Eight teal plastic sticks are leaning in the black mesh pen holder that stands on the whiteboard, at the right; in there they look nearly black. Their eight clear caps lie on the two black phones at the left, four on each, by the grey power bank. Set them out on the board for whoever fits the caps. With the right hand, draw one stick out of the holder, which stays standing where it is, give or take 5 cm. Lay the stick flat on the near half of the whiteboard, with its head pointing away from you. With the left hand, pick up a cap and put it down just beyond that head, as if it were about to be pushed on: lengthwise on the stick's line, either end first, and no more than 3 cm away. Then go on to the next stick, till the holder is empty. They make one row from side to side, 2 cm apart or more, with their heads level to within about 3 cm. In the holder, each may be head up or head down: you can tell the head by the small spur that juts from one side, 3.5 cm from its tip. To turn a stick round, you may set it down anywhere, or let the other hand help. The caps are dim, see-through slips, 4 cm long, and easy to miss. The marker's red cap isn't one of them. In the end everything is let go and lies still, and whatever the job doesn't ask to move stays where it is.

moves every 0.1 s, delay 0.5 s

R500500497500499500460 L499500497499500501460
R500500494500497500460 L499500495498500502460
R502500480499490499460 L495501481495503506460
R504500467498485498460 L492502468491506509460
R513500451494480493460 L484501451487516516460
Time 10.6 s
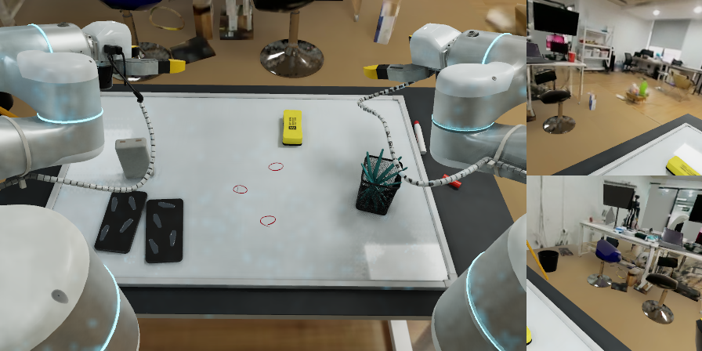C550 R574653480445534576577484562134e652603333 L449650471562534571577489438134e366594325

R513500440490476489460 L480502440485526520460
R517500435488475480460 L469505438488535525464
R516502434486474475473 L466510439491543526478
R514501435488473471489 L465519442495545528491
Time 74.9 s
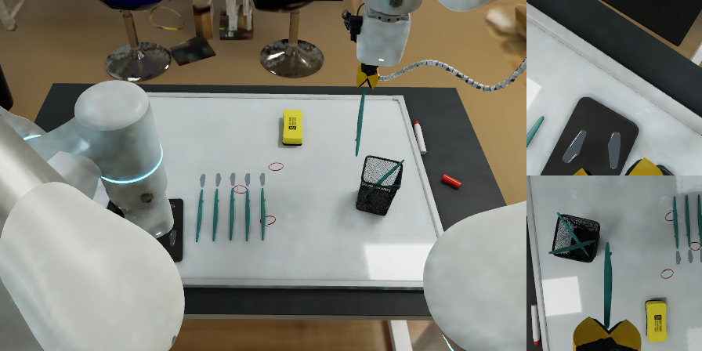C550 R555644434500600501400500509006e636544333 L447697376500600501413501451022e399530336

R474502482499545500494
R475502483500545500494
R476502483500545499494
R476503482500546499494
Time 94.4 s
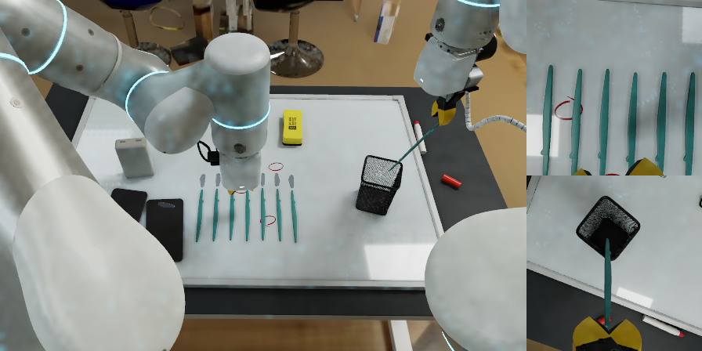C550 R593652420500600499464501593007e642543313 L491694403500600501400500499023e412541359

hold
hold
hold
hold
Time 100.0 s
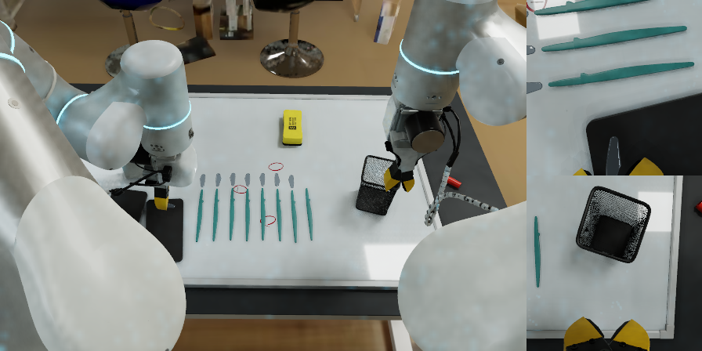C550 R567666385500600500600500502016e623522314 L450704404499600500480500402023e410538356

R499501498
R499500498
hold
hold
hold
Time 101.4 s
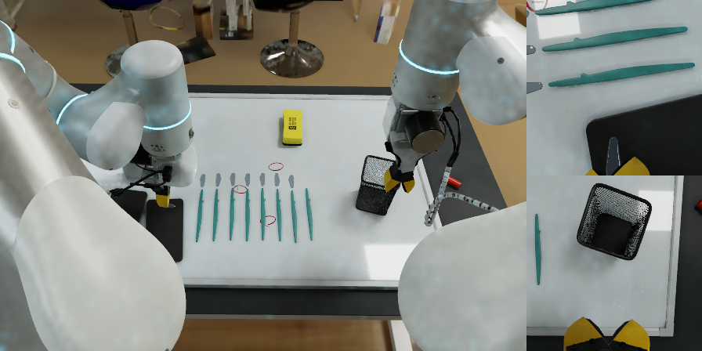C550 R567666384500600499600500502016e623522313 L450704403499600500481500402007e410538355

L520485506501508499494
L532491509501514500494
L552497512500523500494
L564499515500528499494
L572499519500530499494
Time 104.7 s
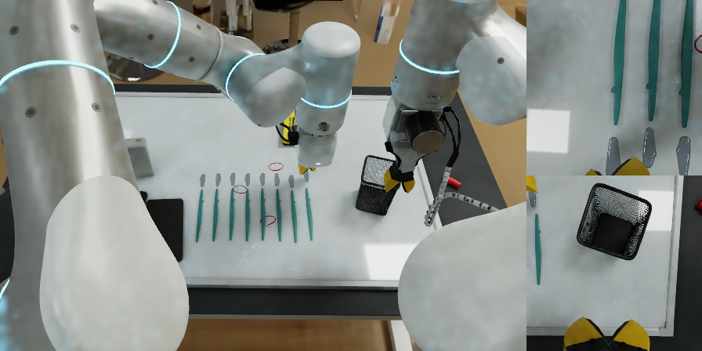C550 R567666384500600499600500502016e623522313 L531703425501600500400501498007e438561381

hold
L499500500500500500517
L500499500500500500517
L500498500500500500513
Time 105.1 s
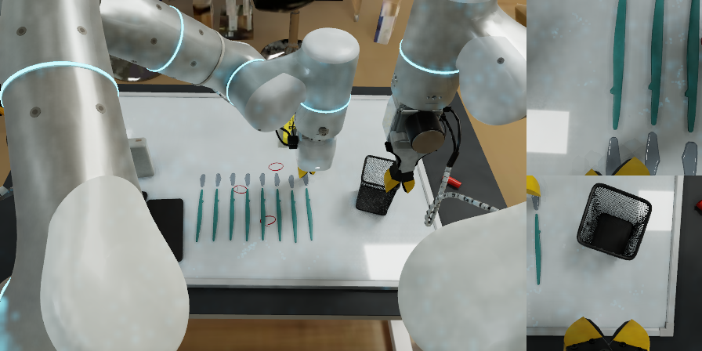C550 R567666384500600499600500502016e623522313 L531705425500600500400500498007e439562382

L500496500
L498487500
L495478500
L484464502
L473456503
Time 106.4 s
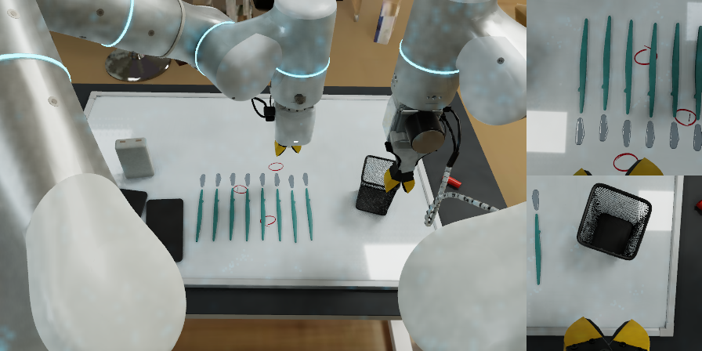C550 R567666384500600499600500502016e623522313 L517685425500600500400500499023e424550372

L500498499
L501498499
L501498499
hold
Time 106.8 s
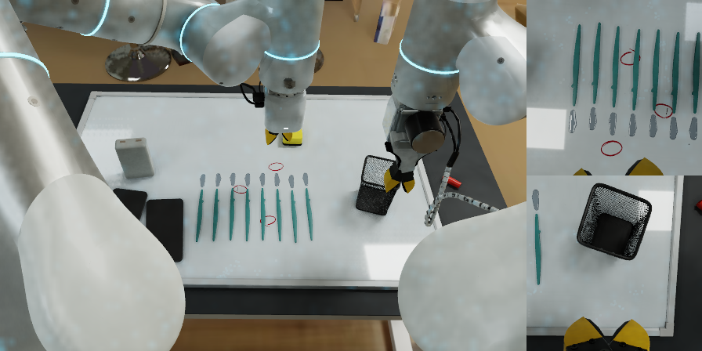C550 R567666384500600499600500502016e623522313 L513678426500600500400500499023e419546367

hold
hold
hold
hold
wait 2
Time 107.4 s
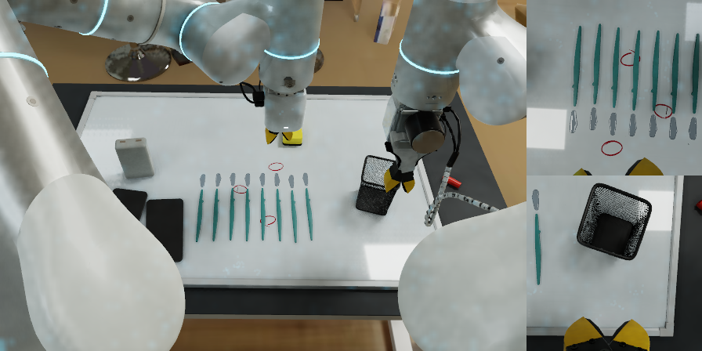C550 R567666384500600499600500502016e623522313 L513677426500600500400500499023e418545367

hold
hold
hold
hold
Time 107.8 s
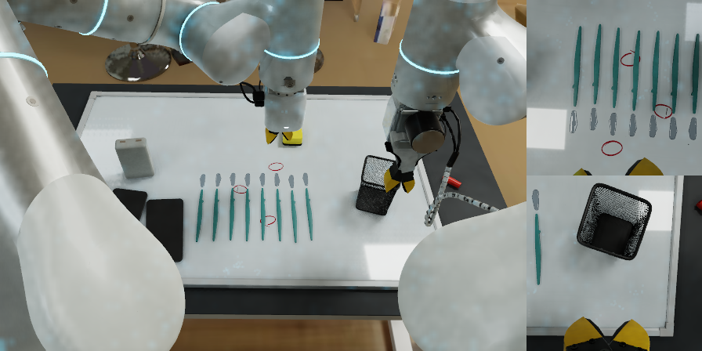C550 R567666384500600499600500502016e623522313 L513677426500600500400500499023e418545367

hold
hold
hold
hold
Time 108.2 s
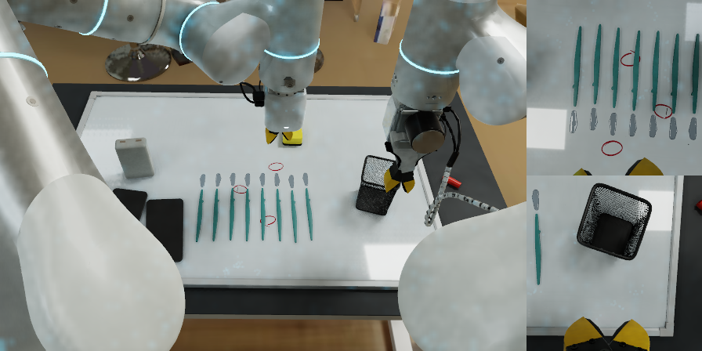C550 R567666384500600499600500502016e623522313 L513677426500600500400500499023e418545367

done
